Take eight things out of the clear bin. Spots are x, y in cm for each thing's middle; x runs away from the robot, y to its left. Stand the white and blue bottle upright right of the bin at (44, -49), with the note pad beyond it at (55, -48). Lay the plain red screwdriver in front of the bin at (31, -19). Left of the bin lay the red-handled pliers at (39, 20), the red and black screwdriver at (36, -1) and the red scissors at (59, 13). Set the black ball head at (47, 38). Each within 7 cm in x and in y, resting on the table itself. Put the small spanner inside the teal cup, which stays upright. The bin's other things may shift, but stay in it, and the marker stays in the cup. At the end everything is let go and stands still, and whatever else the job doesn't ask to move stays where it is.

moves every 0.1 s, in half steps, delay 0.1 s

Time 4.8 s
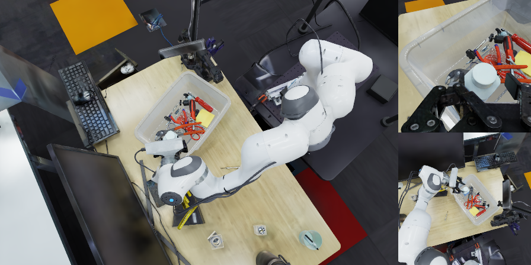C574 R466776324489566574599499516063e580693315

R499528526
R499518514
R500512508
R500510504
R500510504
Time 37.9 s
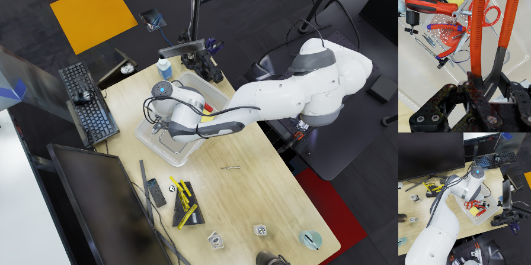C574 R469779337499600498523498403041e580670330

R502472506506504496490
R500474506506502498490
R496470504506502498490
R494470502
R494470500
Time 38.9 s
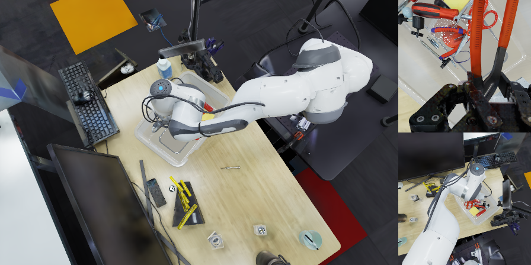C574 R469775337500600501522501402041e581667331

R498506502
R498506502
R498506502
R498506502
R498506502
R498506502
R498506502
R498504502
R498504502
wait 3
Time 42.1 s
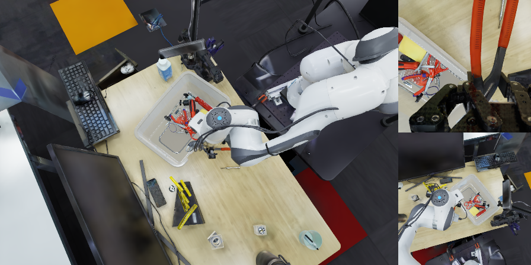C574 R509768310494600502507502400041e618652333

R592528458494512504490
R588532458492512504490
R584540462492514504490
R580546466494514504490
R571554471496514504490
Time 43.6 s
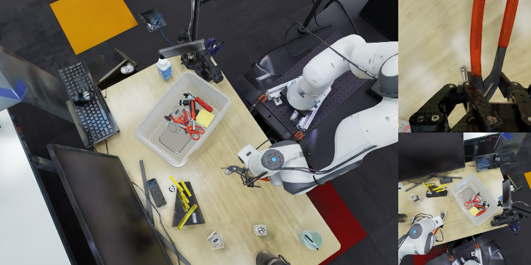C574 R551799287492600503487502401041e639661325

R549552474500514506490
R531534482498510506490
R527526483498510506490
R525520487496510506490
R527520487496510506490
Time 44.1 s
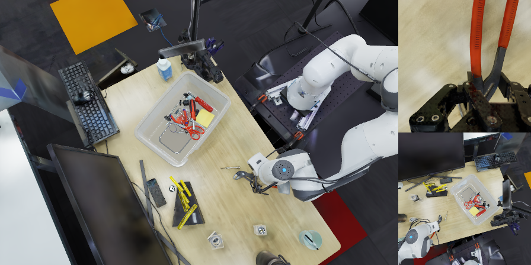C574 R560807282492600504483502402041e643666321

R518514493498508506490
R514516499498506506490
R506516502498506508490
R504518504498506508490
R502518506498504506490
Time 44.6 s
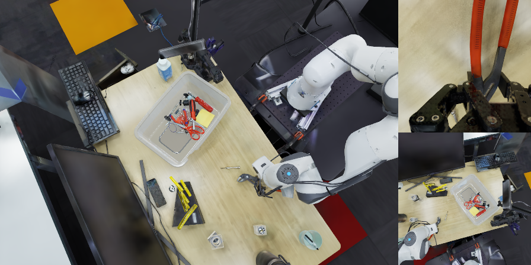C574 R564810279492600503481502402041e645668320

R498518506498504506490
R494518506498504506490
R492518508498504506490
R488516507498504504490
R488510509498504504490
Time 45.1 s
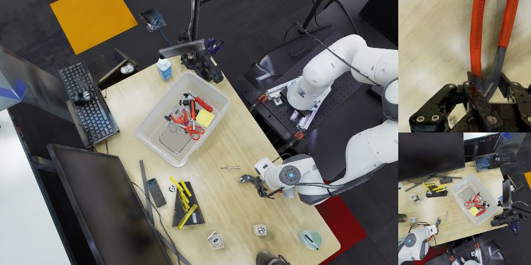C574 R566814279491600504481502402041e646670319

R486504509498504504490
R488500509496504504490
R487500511498504504490
R489500511498504504515
R489500511498502504515
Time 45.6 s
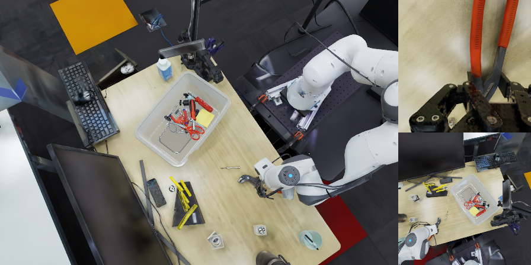C574 R565814279490599503479501402041e646671318

R493500512498500502515
R497500512500498502512
R503502512
R505502510
R508502506
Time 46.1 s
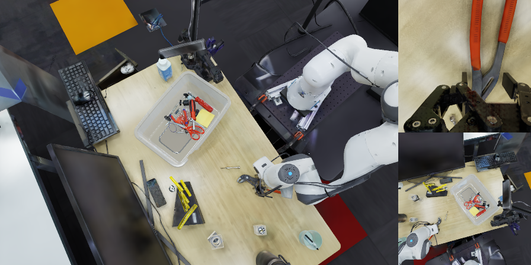C574 R564814279489599502479500402056e646672318

R508500502
R506500500
R506500498
R506500498
R506498498
R504498498
hold
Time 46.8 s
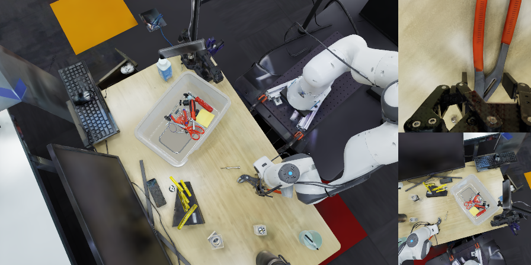C574 R564815280489599503480500402056e647672318

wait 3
R500488500
R502478500
R502446500
R504416502
R493386512
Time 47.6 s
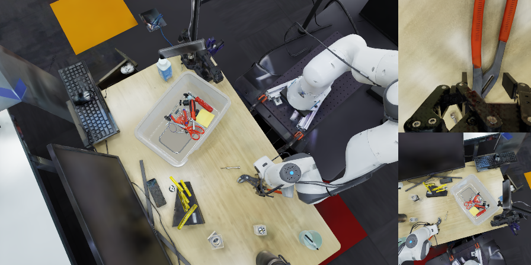C574 R563810279487599502480500402056e648669321

R487370519502504494500
R472384535502506492500
R460408546502506490500
R449432554502506492500
R443444553504506494500
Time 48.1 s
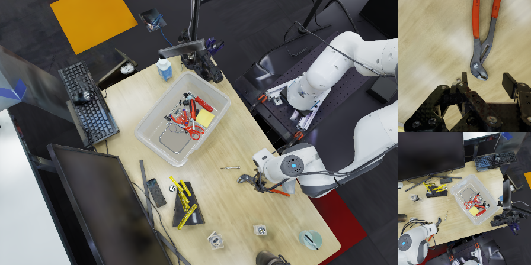C574 R556790285488599503477500403056e649660330

R439448551504504496500
R438450547
R436450545504500496500
R434450547504500496500
R428450546504500494500
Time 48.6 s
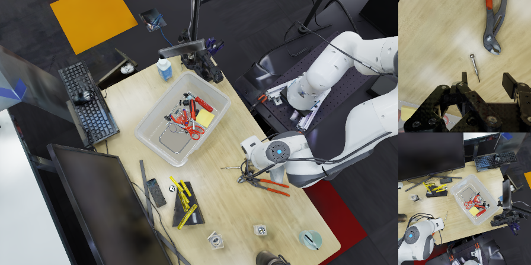C574 R545782295489599505474502404056e645656332

R424450546502500494500
R420450544502502494500
R418448540
R416448538502502496500
R416446540
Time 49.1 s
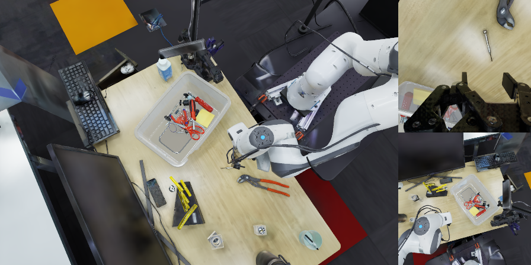C574 R534776305491599506471503404056e640655332

R416450542502502494500
R414452544502502494500
R414456546502502494500
R411460550502502494500
R413468552502504494500
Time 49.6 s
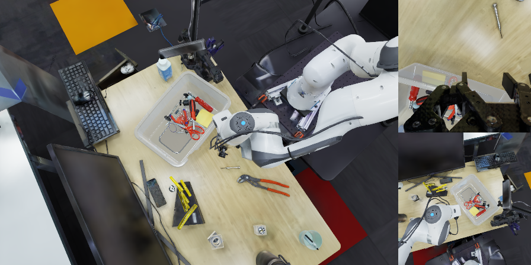C574 R521770315493599507468505405056e631654331

R415476554502504494500
R419488554502506492500
R423496556502506492500
R427510558502506492500
R431518559502506492500
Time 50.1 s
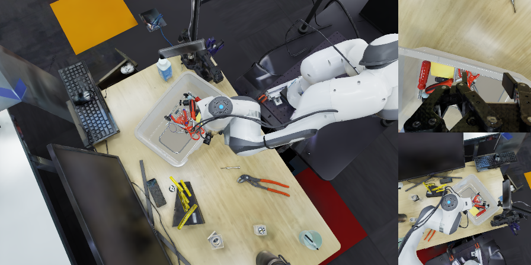C574 R508770328496600508463506407056e619655329

R439532557500508490500
R445540555500510490500
R453552550500510492500
R460554544498510492500
R464544532500506496500
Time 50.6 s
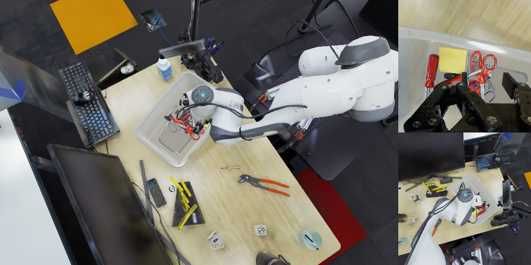C574 R501778339502600507457507410056e606657329

R467542528504504498500
R469540522506504498500
R471538521506504498500
R469536520506502498500
R469532522506502500500
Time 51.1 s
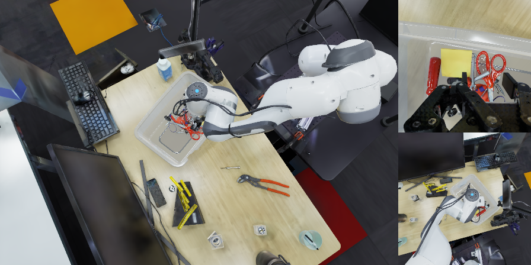C574 R501786344506600505453507412056e599659328

R469522518
R471520517
R473518513
R473520513504500500500
R475522515
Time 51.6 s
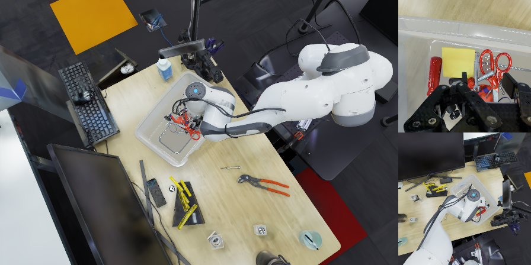C574 R500789346506600505452507413056e597662327

R473522517
R473518515
R473514511
R474510509
R474508507
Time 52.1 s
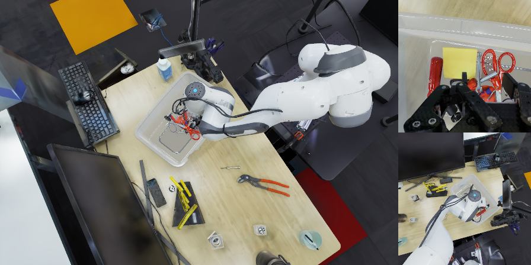C574 R499791347506600505451507413056e595663327

R478508507
R486506507
R494504504
hold
R504498496
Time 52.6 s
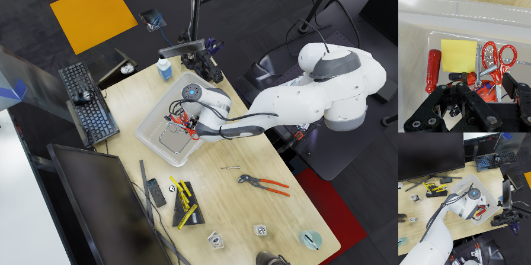C574 R496793348505600507452509413056e593666325

R506496496
R506496496
R504496498
R504494498
R504494498
R502494498
R502494498
R502494498
R502496498
R504496496
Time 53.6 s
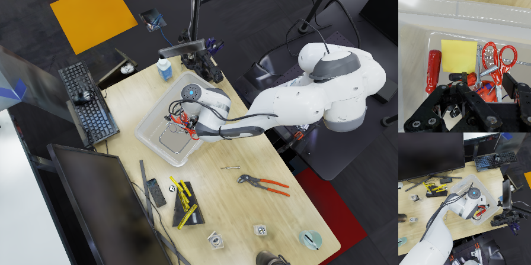C574 R496792348506600507452509413056e593666325

R504498498
R504498498
R504500500
R504502502
R504502502
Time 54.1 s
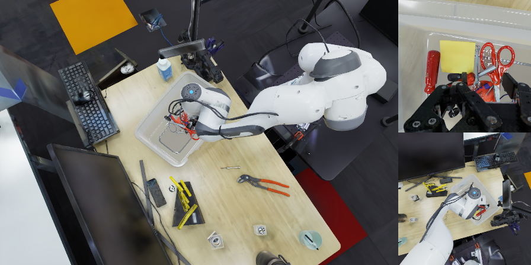C574 R496792347506600506452508413056e593665325

R504502502
R508520504502500498478
R510538504502498498478
R510560504500498500462
R506578506500496500476
R499588514504498502483
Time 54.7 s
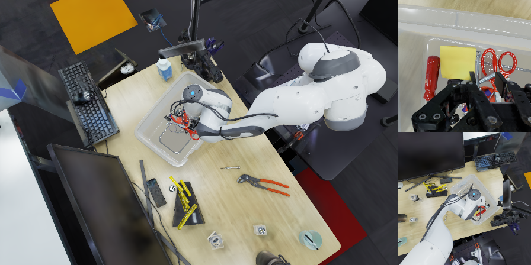C574 R499797346507600504453507412022e592667325

R493590520506498502495
R489580521506500502500
R485570519506500502500
R481550515506500502500
R477534511
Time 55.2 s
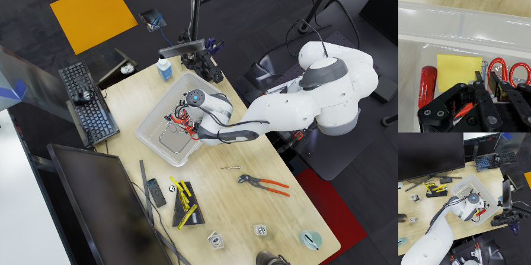C574 R502807348508600505453508412017e589671323

R476522507
R478518505
R478518507
R482518507
R488516507
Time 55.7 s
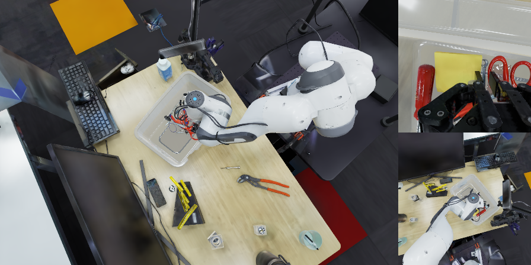C574 R500809348507600506453509412017e587673322

R494510506
R498504502
hold
R502502500500500500483
R502502500500500500483
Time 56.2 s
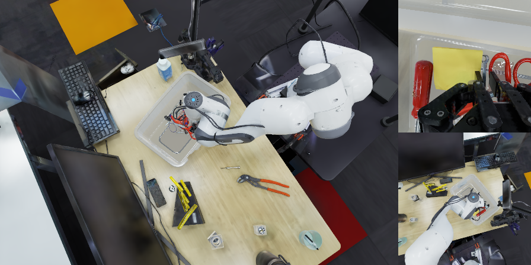C574 R498810349507600507453509412017e586675322

R504502500500500500483
R504502500500500500494
R504502500500500500494
R504502500500500500494
R504502500
R504500500
R504500500
R504500500
R504486500
R504470500
R502442498
R500412496
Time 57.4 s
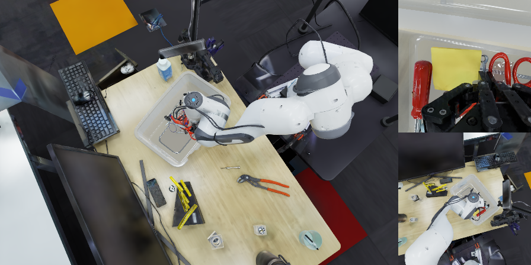C574 R498810349506600507453509412006e587674322

R497376484
R499352472
R498336458496504496494
R494332452494504496494
R492340452494504496494
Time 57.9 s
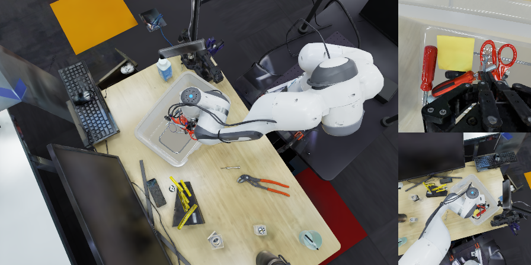C574 R494789345504600509455509411006e594667323

R492350458496504496494
R497380470498506494494
R501406480500506494494
R506438492500506494494
R510458500502504494494
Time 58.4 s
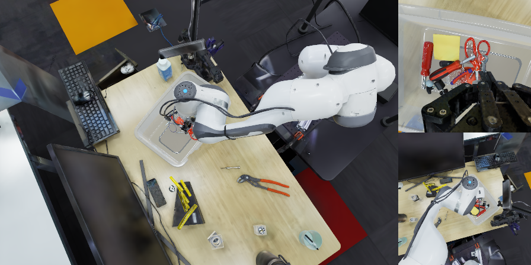C574 R490771338504600506455507411006e599661327

R514470505502504494494
R514472507502504494494
R514472505502506496494
R514472505500506496494
R512474503
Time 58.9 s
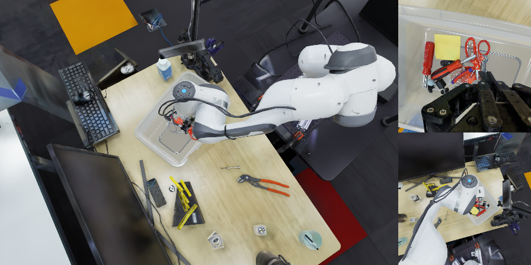C574 R491770339505600507454509412006e599661327

R508478498
R506486498
R504496498
hold
R502506502
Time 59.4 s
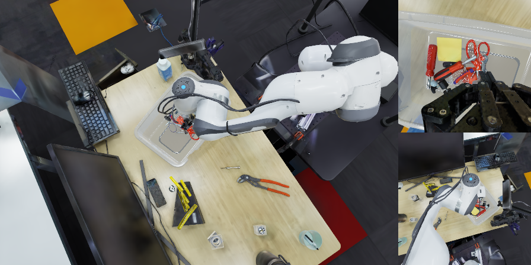C574 R492766339506600505453508412006e600658330

R502508502
R502508502
R500506502
R498506504
R498504504
R496504504
R496504502
R496502502
R494502502
R504502492504494502494
R513502481504490504494
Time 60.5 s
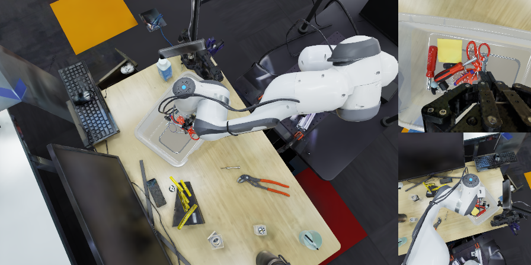C574 R492767339507600506453508412006e601658330

R534502460504480508494
R551500444504472510494
R563498435503468512494
R571496431501464512494
R573496434500464510494
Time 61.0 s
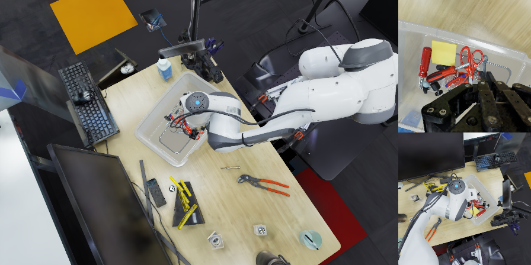C574 R499768328498599511465509407006e611657328

R573496438498464510494
R571496437496464508494
R571496437496464508494
R571498435494464508494
R571500433494464508494
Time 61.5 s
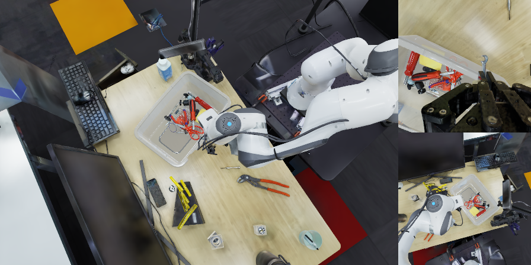C574 R511768316488599512483510402006e626656328

R571502433492464508494
R571502431490464505494
R571504431490464505494
R572504429488466505494
R570506427488466505494
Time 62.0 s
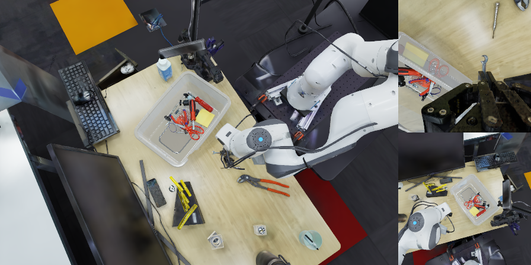C574 R523768303478597509504510401006e639655331

R570506429488468505494
R570506429488468505494
R569506431488468503494
R569508431488468503494
R571510431488468503494
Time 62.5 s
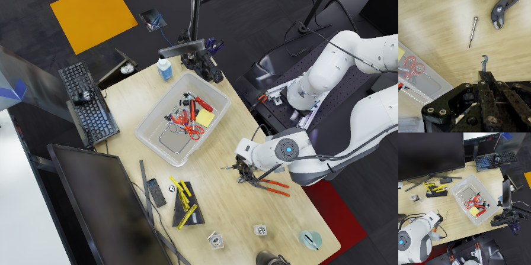C574 R536769289470595501523508403006e648655336

R572514429488468503494
R574516430488468503494
R574516430488468503494
R576516430488468503494
R575516432488470501494
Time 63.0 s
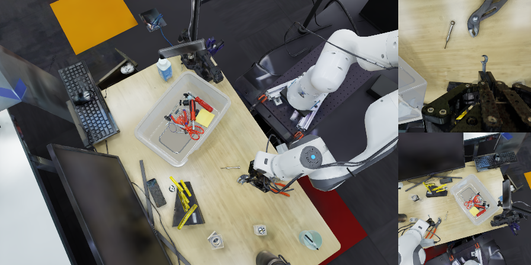C574 R548771276464593492540508409006e654655339

R575518432488470501494
R575518432488470499494
R575518434488470499494
R575516432488470499494
R576514430486472497494
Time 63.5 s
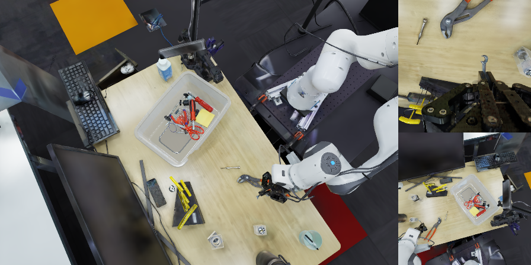C574 R561774264461590481556507417006e656655341

R574514428486472497494
R570512425486472497494
R566510423486472497494
R564508421486472497494
R564504421488472495494
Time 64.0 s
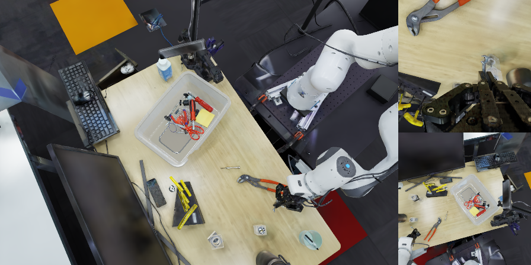C574 R576779252461587469570506428006e654655339

R564502421488472495494
R564498421488472495494
R564496421488472495494
R562492421488472495494
R560490421488472495494
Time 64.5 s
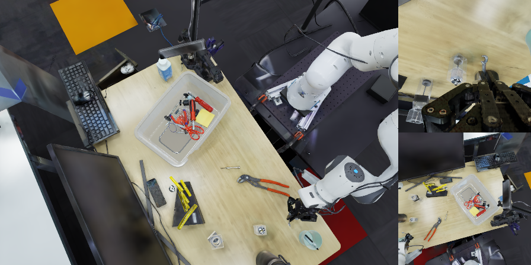C574 R590783239466584458582504442006e647655334

R560488421488470497494
R558486419490470498494
R556486421492468498494
R552486424494470500494
R535488442494478500494
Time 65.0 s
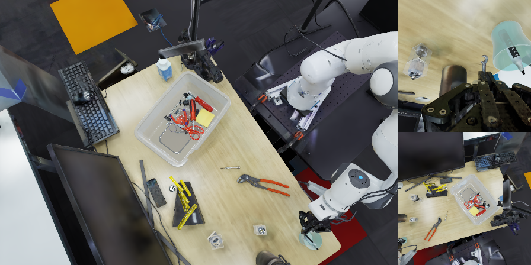C574 R603784226476582448591500458006e636656329

R527490447496480500494
R522494453496482502494
R518498455496484502494
R514500459496486502494
R508500462498488502494
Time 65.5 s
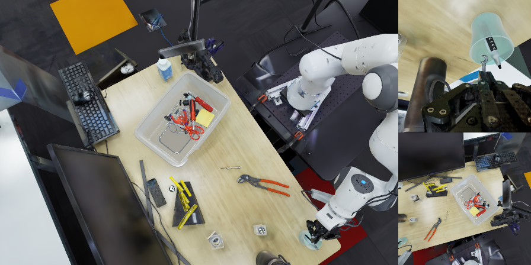C574 R611783218483581444595499470006e632657327

R499500470498492502494
R497498470498494502494
R501498472498492502494
R503498470498492502494
R503498470498492500494
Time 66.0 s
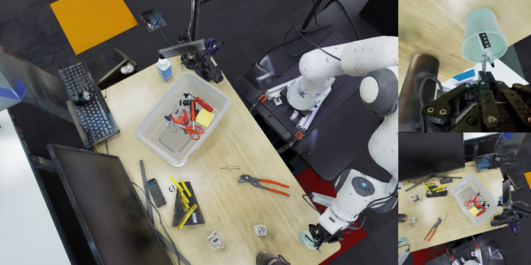C574 R613784216485581443596499474006e631658326

R501498470498492500494
R495498476498494500494
R491498480
R489496483
R491496484
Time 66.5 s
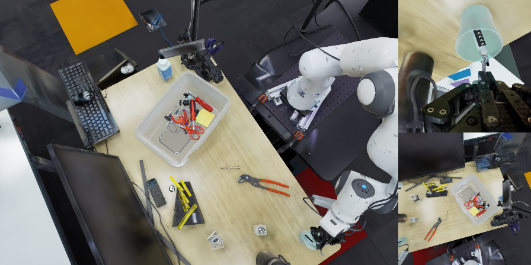C574 R615784214487581442597499476006e630659325

R491496484
R491496484
R491496486
R493498490
R496500496
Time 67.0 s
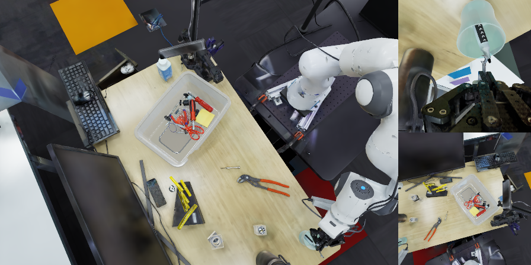C574 R614783212487580441597499477006e629659324

hold
R504502502
R504500502
hold
hold
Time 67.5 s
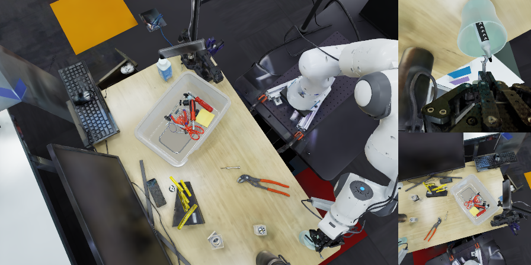C574 R614783212487580441597499477006e628660323

hold
R500510506
R502518510
R501538518
R499550524
R497544522
R497544524
R499538522
